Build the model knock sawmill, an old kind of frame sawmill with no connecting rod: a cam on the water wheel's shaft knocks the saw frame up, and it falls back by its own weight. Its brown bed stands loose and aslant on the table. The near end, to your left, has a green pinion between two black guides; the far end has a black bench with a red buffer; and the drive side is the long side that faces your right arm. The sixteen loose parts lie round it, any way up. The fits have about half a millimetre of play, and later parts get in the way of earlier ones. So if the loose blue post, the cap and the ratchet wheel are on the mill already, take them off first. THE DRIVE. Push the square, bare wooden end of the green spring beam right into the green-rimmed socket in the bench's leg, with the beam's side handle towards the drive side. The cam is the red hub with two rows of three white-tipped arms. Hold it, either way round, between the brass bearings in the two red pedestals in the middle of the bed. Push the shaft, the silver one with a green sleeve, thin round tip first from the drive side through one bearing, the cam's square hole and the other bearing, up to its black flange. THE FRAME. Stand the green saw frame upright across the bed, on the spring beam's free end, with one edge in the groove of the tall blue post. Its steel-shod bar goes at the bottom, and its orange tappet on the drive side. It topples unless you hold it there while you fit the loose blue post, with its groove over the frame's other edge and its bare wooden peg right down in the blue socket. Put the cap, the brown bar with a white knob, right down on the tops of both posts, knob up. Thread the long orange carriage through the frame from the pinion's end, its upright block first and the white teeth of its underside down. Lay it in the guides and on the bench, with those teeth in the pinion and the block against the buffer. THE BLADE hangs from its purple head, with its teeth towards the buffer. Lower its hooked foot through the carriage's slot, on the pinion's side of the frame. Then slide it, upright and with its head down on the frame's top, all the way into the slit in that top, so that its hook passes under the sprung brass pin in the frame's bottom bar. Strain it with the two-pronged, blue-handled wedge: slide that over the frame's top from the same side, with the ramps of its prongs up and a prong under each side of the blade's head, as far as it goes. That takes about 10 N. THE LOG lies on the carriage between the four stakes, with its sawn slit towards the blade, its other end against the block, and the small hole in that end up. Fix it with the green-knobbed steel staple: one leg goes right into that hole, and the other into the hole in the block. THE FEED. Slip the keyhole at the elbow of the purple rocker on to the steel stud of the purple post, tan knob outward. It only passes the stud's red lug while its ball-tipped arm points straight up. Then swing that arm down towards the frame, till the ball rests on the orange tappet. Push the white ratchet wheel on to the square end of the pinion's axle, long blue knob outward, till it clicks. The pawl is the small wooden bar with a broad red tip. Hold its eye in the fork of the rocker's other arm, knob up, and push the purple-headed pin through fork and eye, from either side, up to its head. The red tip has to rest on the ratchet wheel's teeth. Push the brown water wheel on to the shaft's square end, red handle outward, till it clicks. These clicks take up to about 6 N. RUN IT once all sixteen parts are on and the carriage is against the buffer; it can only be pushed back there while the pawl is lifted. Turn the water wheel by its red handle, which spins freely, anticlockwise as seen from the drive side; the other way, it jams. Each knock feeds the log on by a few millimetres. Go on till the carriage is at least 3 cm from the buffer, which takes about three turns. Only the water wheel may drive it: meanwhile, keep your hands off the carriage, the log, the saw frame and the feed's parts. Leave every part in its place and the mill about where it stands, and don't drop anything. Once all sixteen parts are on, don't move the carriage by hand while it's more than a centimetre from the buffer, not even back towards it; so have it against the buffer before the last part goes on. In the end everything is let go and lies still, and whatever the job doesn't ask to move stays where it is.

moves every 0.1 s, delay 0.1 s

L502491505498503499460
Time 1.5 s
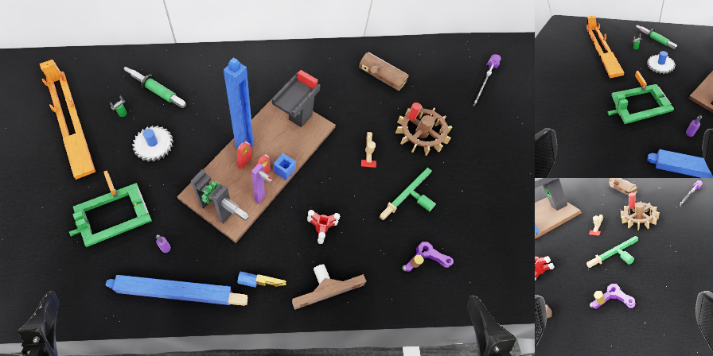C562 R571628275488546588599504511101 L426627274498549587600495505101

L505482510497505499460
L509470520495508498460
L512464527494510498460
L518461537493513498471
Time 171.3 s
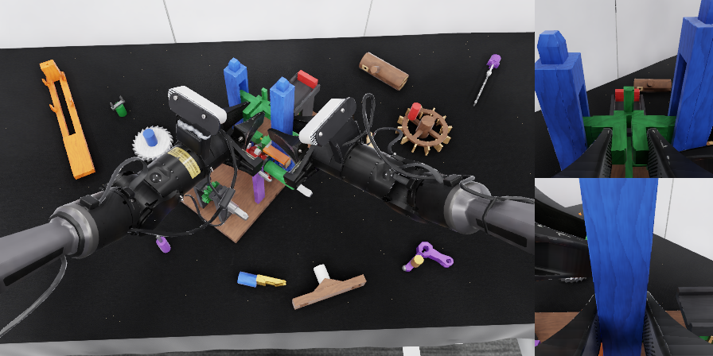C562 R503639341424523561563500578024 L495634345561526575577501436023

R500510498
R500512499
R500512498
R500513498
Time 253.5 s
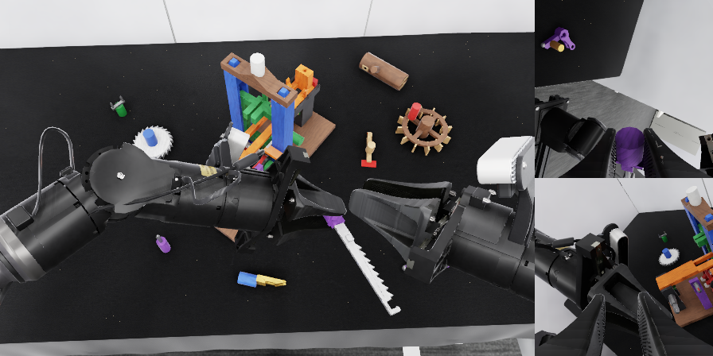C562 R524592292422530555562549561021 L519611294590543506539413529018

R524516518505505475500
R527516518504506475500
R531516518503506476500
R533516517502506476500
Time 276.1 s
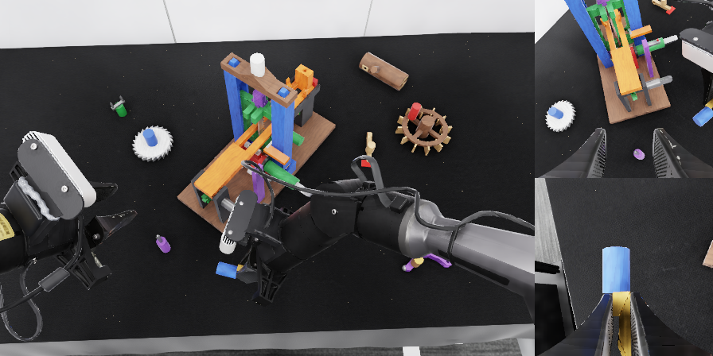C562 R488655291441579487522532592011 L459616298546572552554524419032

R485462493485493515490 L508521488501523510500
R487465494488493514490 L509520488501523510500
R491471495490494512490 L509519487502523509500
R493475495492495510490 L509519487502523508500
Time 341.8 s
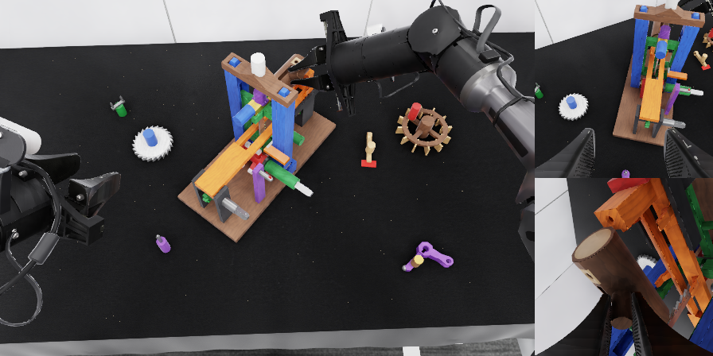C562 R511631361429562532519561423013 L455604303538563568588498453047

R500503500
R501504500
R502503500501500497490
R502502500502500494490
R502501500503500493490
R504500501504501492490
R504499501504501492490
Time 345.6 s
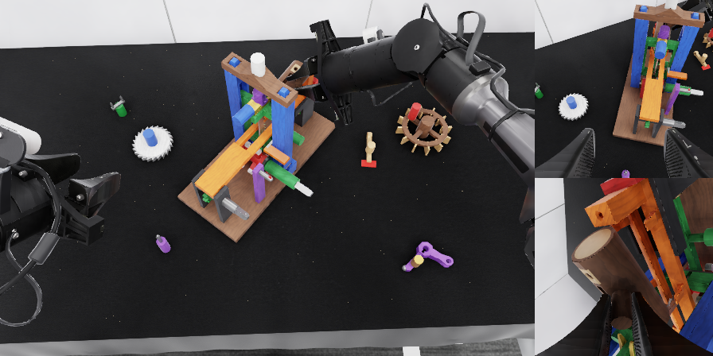C562 R511632358437568537525563426013 L455604303538563568588498453047

R501515499491498505490
R501515500491498505490
R501513501491498505490
R501512501493498504490
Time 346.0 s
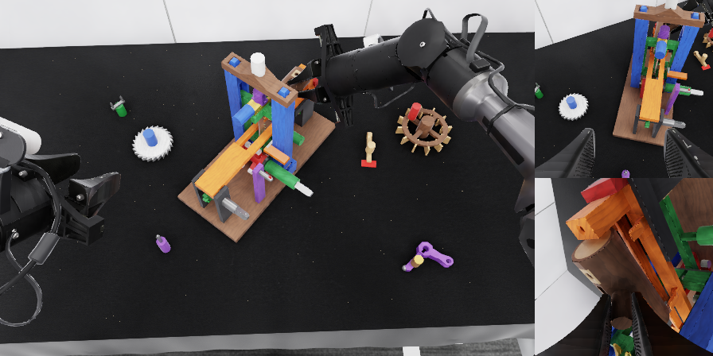C562 R512636359433567531521558422013 L455604303538563568588498453047

R501511500494498503490
R501509502496498502490
R501507504497498502490
R501505503
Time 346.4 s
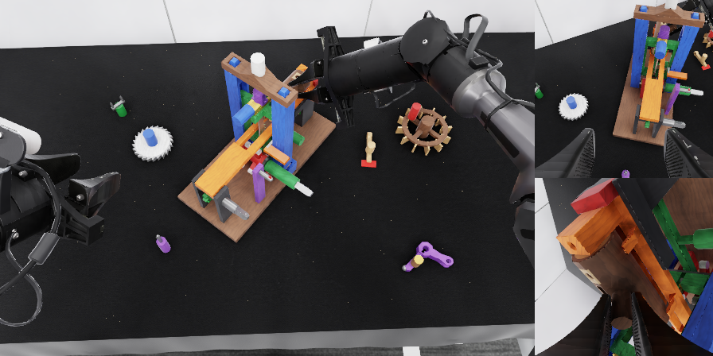C562 R512638360431567529521556420013 L455604303538563568588498453047

R501505502
R502505502
R502504501
R502505501
R502505501
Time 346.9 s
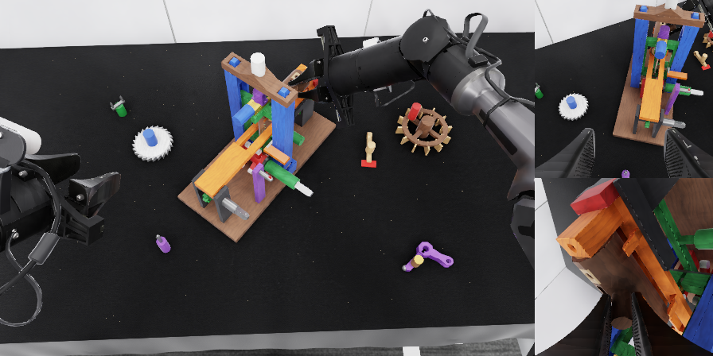C562 R512638360431566528521555419013 L455604303538563568588498453047

R502504501
R501503501
R501503501
R501503501
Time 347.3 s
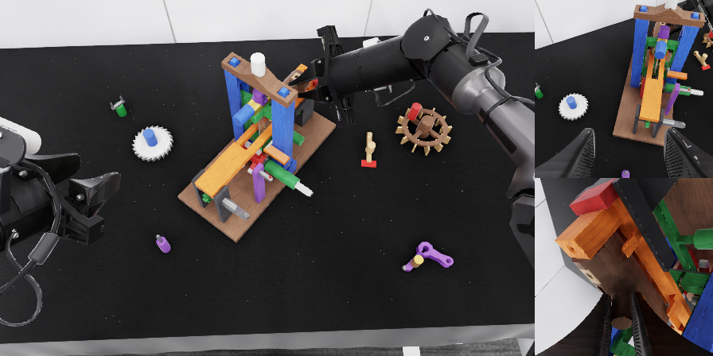C562 R512638360430566527521555419013 L455604303538563568588498453047

R501503501
R501503501
R501503501
R501503501
R501503501
R501502501
R501502501
R501502501
R501502501
R501502501
R501503500
R502503500
R502504499
R503505499
R503504499
R503504499
R503504499
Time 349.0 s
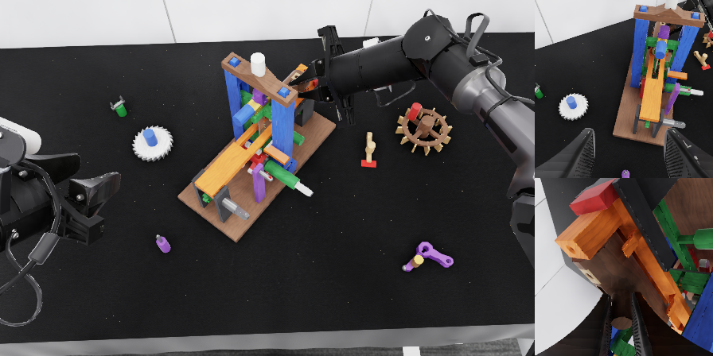C562 R512638360429566527521555419013 L455604303538563568588498453047

R503504499
R503504499
R503504499
R503504499
R503504499
R500501499500500500525
R497497498500499501525
R501492496500499501518 L500502507498497500500
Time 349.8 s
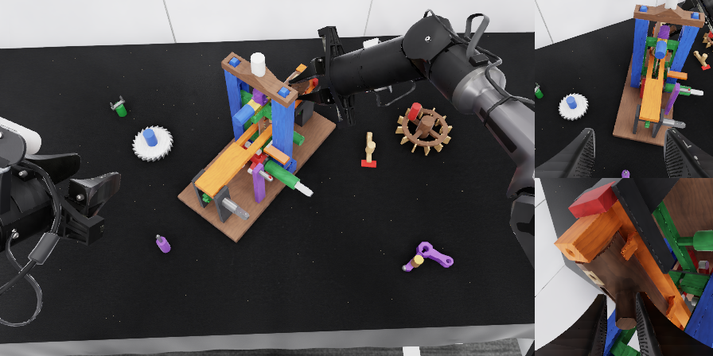C562 R513640361430566527520554419035 L455604303538563568588498453047

R504483491 L500503515496494500500
R510474486501498500500 L499504525493489499500
R515468482 L497504531492486499500
R515465476503495498500 L495507537491483499500
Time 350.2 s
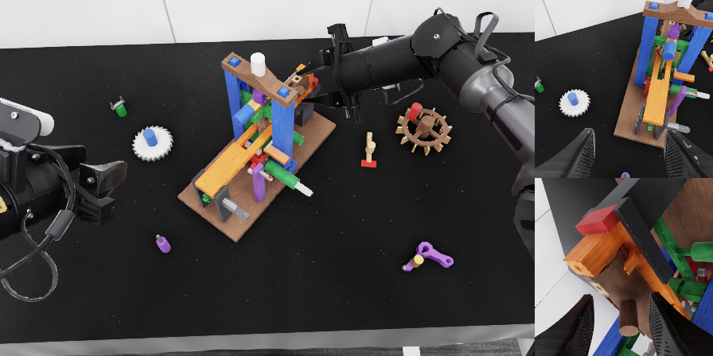C562 R517636361431566529519555419036 L455606310533567566592494461047

R513466472505493496500 L494509540491482499500
R507474474504493496500 L495507530493486499500
R500479474508491494500 L495509530494486500500
R495483473511488492500 L494509532494484500500
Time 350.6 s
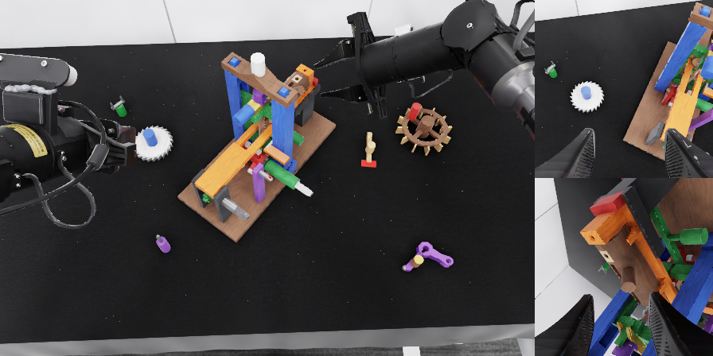C562 R522629357432568529524558422036 L454611321522574563597490478047

R492485475510489492500 L494508529495486500500
R490484475511488492500 L492512530494485500500
R491483474513487492500 L491514532494483500500
R492484477512488493500 L492512529495485499500
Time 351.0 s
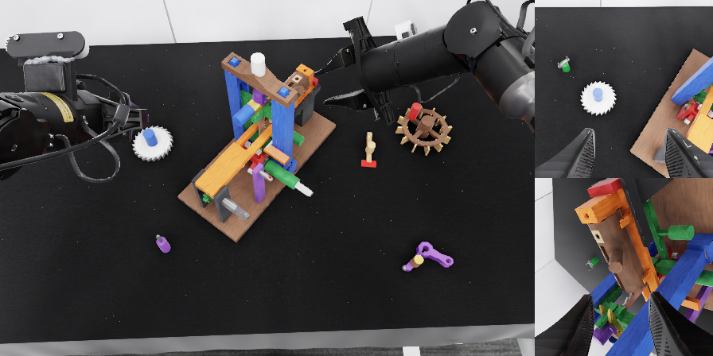C562 R521627351435570529537563431036 L453615332512579560599489495047

R494483477513489492500 L491515529496484500500
R495482477513489492500 L490517531496484500500
R496483478512490493500 L490515529496485500500
R497482478513490493500 L488518529496484501500
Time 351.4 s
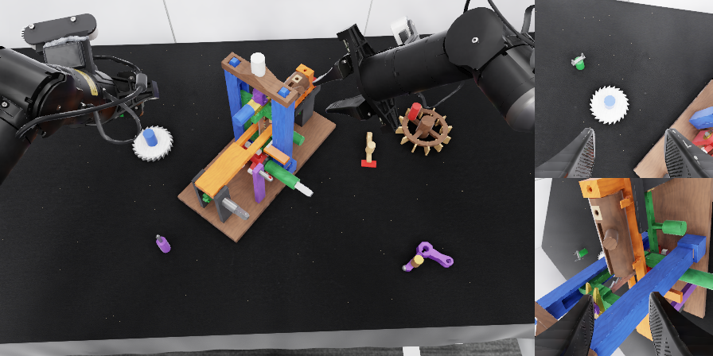C562 R521624346438572531549566443036 L450622342502583556599489513047

R499482477513489492500 L487520530497483501500
R499483478512490492500 L488519527497484501500
R499483478513489492500 L487521527497484501500
R500483476513489492500 L486523527498484501500
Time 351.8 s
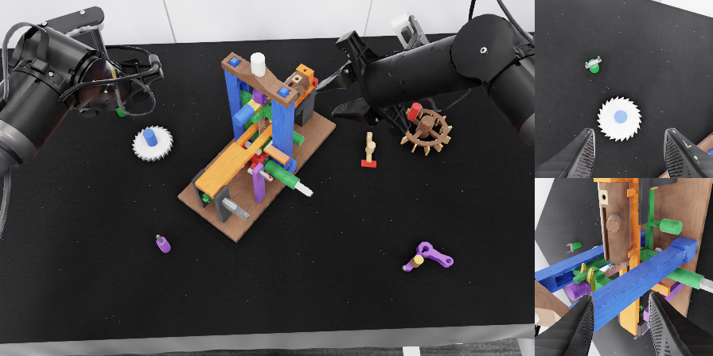C562 R522621342441573534558568455036 L447631351492585551595491530047

R500483477513489492500 L485522526498484502500
R501482476513489492500 L484524525498483502500
R502482476514489491500 L483525525498482502500
R502483477513490492500 L484522522499484502500
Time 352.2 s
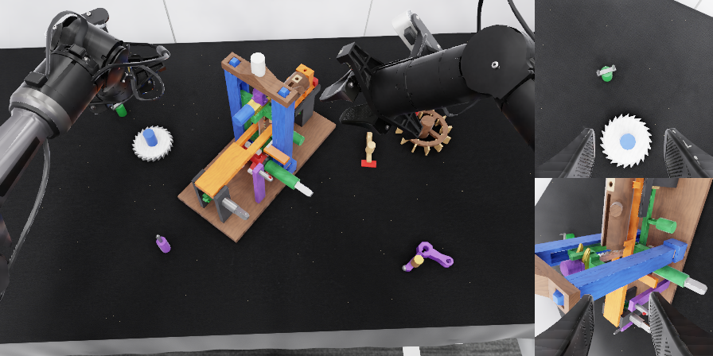C562 R523617336444574537568567470036 L443641360482587546588493547047

R503483476514489491500 L483524521499483503500
R505483474516488490500 L482526521500481503500
R503485478513489492500 L485518515500485503500
R505484478514489491500 L484520514500488503500
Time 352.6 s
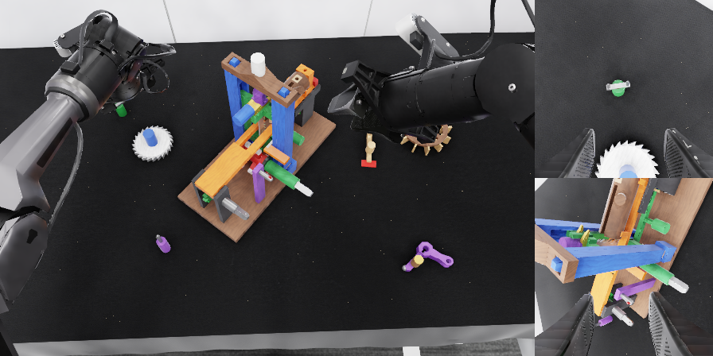C562 R526614330447574541577563486036 L438651367472587540578497562047

R506484476515488490500 L483523515501490502500
R504486479512490492500 L487516512501493502500
R505485478514490491500 L489514511502496501500
R507486476515489490500 L491511512503499501500
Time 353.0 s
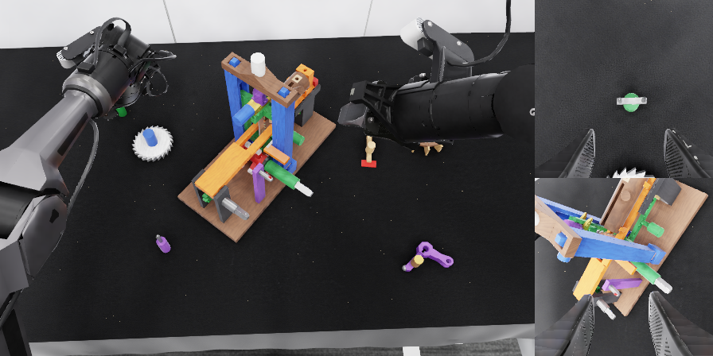C562 R528611326449573545582557501036 L433659369467588535573500569047

R510484473518487488500 L494505511503499501500
R512483473519486487500 L496501507
R512484474519487487500 L497498504
R513485474519487487500 L498494503
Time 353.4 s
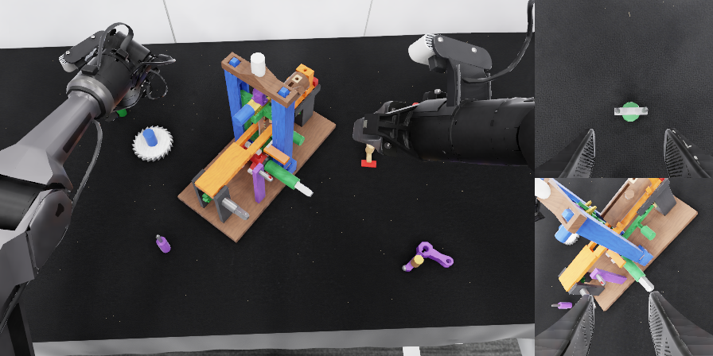C562 R532608318452571552588543521036 L433662371467587536573499569047

R514485474519487487500 L498494503
R514486475519487487500 L498494503
R509488482514491491500 L498495502
R508490484512492492500 L499496502
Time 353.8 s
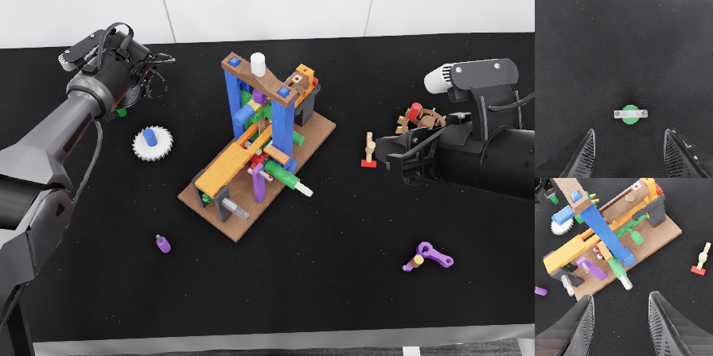C562 R536605312455567559589527538036 L432662371466587537572499569047

R508490484512492492500 L500497501
R508491483512492492500 L500497501
R508491485511493493500
R507492487509494494500
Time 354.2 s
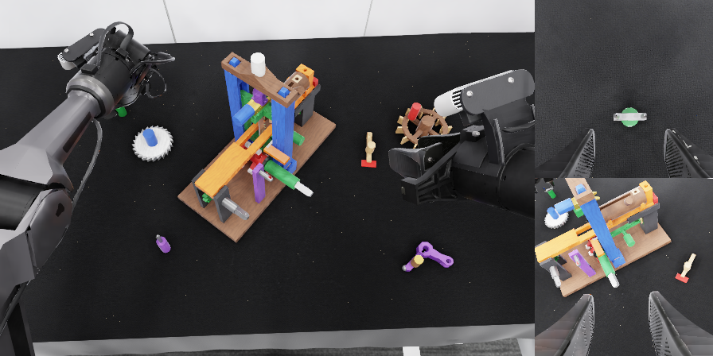C562 R539604309457565562588515545036 L432661372466586537572499569047

R506492488509494495500
R504492489508495496500
R504493489508495496500
R505493489508495496500
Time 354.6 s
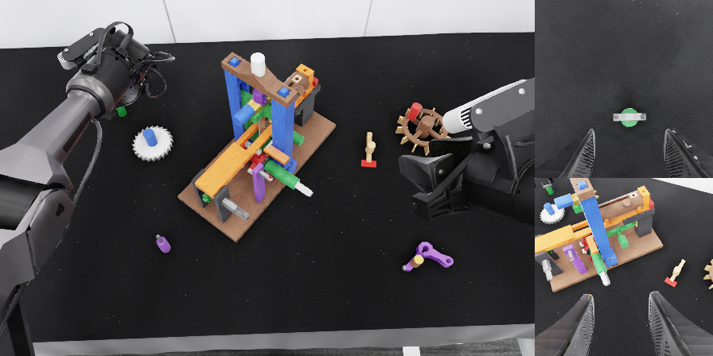C562 R541603307458563565587508549036 L432661372466586537572499569047

R504493490506496497500
R502493492505497498500
R500494493503498500500
R500495493503498500500
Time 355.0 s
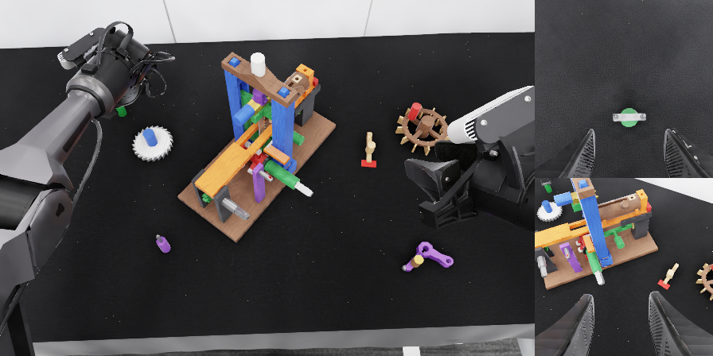C562 R542603306458562566586503551036 L432661372466586537572499569047

R500495493503498501500
R500495493502498501500
R500496495
R499498497
